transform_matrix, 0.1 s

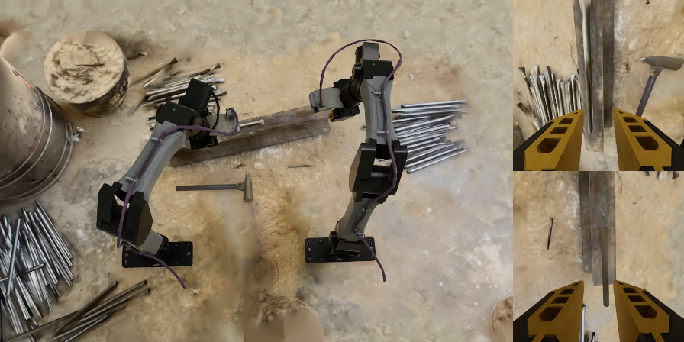R 383 -239 139, 5 39 -92, 98 18 13, 34. L 312 95 148, 16 -23 -96, -98 -18 -12, 34. Camera -82 -25 1248, 25 0 -97, -3 -100 0
right matrix: -0.214 0.975 0.055 0.383 0.906 0.177 0.385 -0.239 0.366 0.132 -0.921 0.139; gripper: 0.034
left matrix: 0.142 -0.976 0.163 0.312 -0.958 -0.177 -0.228 0.095 0.251 -0.123 -0.960 0.148; gripper: 0.034

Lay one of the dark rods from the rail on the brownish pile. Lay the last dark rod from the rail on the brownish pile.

right matrix: -0.234 0.972 -0.001 0.387 0.853 0.206 0.480 -0.238 0.467 0.111 -0.877 0.143; gripper: 0.035
left matrix: 0.182 -0.973 0.140 0.321 -0.973 -0.199 -0.120 0.100 0.144 -0.114 -0.983 0.147
